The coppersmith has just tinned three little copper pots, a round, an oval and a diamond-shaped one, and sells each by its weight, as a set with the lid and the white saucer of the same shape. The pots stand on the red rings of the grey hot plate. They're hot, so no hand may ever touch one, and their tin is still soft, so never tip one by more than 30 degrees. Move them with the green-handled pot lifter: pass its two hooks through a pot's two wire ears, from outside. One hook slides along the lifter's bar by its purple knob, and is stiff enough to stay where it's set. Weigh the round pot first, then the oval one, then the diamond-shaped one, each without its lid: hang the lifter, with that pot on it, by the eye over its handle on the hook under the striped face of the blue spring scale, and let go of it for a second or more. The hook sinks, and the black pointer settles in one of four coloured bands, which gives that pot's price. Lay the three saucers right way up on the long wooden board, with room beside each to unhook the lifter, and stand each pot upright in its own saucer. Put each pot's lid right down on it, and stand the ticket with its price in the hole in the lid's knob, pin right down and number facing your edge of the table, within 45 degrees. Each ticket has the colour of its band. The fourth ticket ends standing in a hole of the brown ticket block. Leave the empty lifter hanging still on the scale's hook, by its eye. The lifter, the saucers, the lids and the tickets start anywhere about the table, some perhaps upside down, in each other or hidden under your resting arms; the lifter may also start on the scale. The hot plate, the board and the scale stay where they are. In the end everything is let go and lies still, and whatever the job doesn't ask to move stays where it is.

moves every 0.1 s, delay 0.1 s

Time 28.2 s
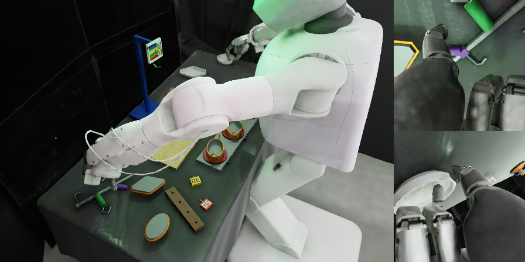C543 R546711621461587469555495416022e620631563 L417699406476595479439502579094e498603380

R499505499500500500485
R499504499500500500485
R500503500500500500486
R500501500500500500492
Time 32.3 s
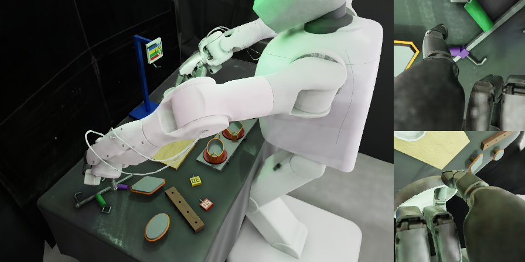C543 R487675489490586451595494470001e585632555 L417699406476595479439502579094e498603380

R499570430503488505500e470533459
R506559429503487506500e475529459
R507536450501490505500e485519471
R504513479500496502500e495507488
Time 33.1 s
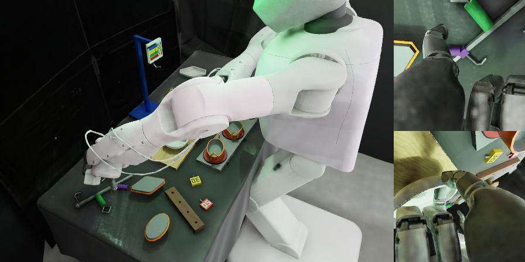C543 R487703460491588453599504487001e573645539 L417699406476595479439502579094e498603380

R500502500
R500503500
R500503499
R500503499499499500500
R500503499
R500504500
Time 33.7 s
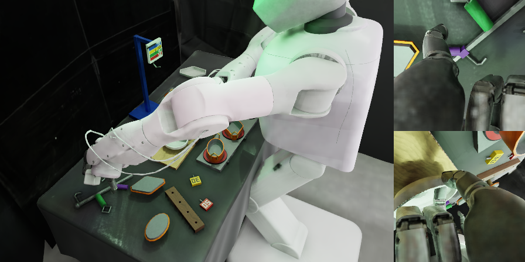C543 R486704460491587452599503487001e573645539 L417699406476595479439502579094e498603380

R500503499
R500503499
R500503499
R500503499500499499500
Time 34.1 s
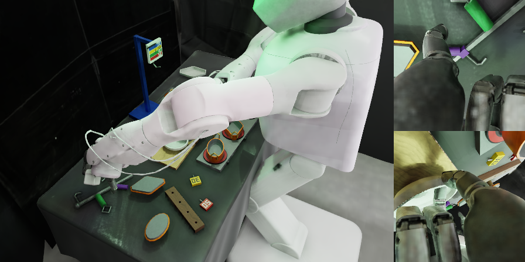C543 R486706460491587452599503487001e573646538 L417699406476595479439502579094e498603380

R500503499
R500503500
R501504500
R501503499
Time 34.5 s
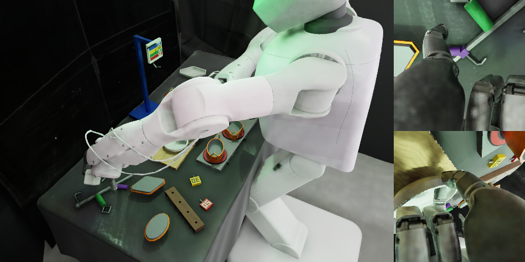C543 R486707460492588452599502488001e573646538 L417699406476595479439502579094e498603380

R500502499
R500503499
R500504499
R500503499
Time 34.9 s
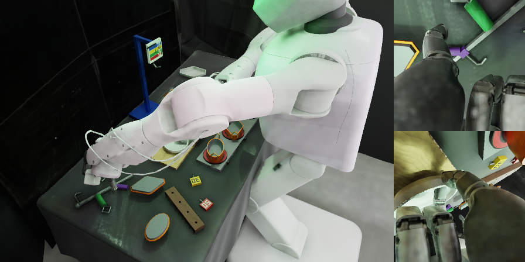C543 R486708460492588452599502488001e573646537 L417699406476595479439502579094e498603380

R500502500
R500502500
R500502499
R501502499
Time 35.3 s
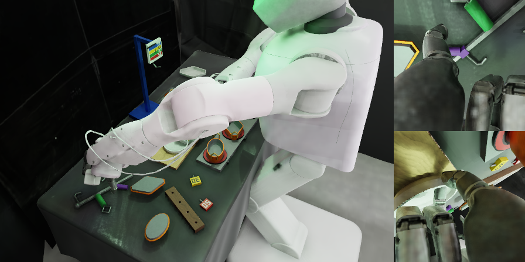C543 R486709460492588452599502488001e573647537 L417699406476595479439502579094e498603380

R501503499
R500503500
R500500500
R500500500
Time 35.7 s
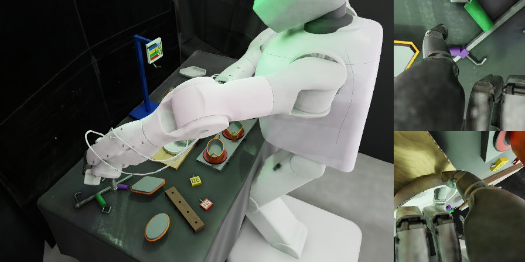C543 R486710460492587452599503488001e573647537 L417699406476595479439502579094e498603380

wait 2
R500501500500500500522
R500501500500500500522
R501500500500500500512
hold
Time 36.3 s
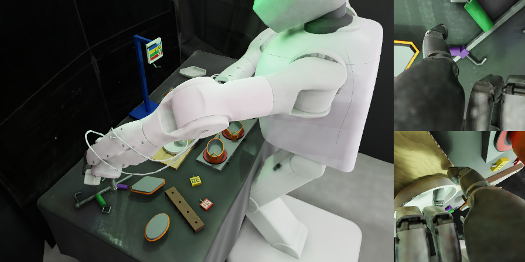C543 R486710460492587452599503488018e573647537 L417699406476595479439502579094e498603380

hold
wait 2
R500494501
R500488502
R499478503
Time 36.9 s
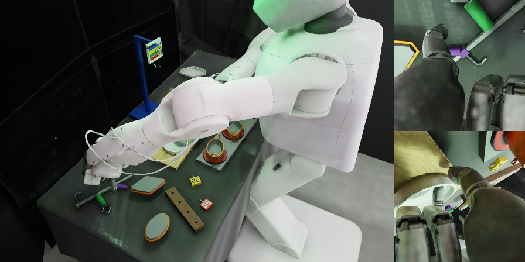C543 R486708460492587452599503488018e573646538 L417699406476595479439502579094e498603380

R499471503
R499463502
R500458501
R499464501
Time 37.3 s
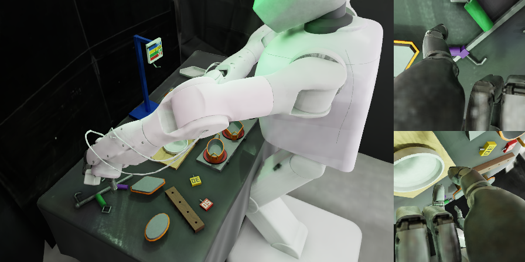C543 R486695461492587452599502488018e573642542 L417699406476595479439502579094e498603380

R499471501
R500484501
R500496501
hold
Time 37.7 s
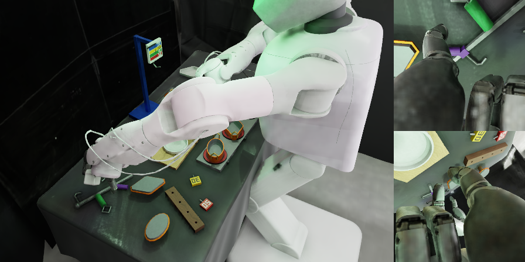C543 R486685461492587452599503488018e573638545 L417699406476595479439502579094e498603380

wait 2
R498505511499503499500e503498504
R492518544499511495500e511494514
R487531589498522492500e522488525
R489537629497532492500e533482533
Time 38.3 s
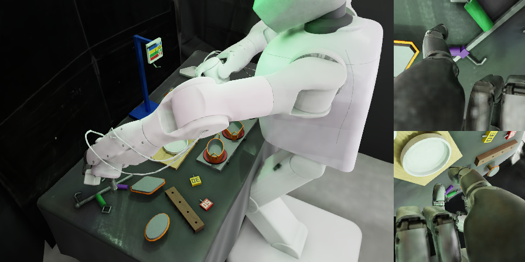C543 R484690475491587452597497476018e576636548 L417699406476595479439502579094e498603380

R498534661498539494500e542477535
R502517599500524498500e525486520
R513510605501526499500e528485517
R529509655500539500500e541479521
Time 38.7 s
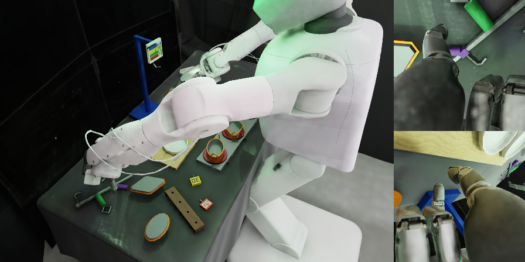C543 R485702528476587457576489436018e590629559 L417699406476595479439502579094e498603380

R523504604502525501500e528486513
R528498586503521502500e524488509
R539494604503526503500e529485509
R534493580503520503500e523489507
